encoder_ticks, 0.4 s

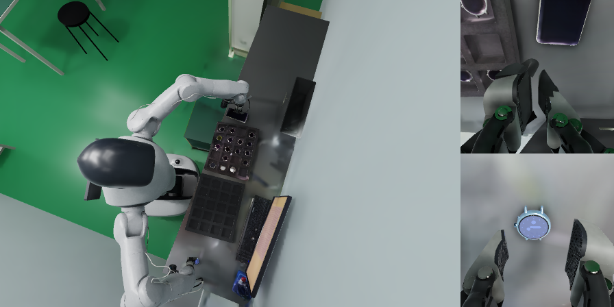R joints -123 42 59 -103 -145 8 -19, 212 -521 58, -8 1 -100, -3 100 1, 53. L joints -31 -54 78 -54 133 25 55, 492 489 176, 0 0 -100, 22 97 0, 0. Camera 447 -107 1373, -1 23 -97, 100 3 0
648,2521,2723,879,394,2136,1826,53,1701,1437,2930,1438,3560,2328,2672,0

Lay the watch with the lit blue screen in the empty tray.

653,2518,2728,880,374,2138,1854,66,1701,1437,2930,1438,3560,2328,2672,0
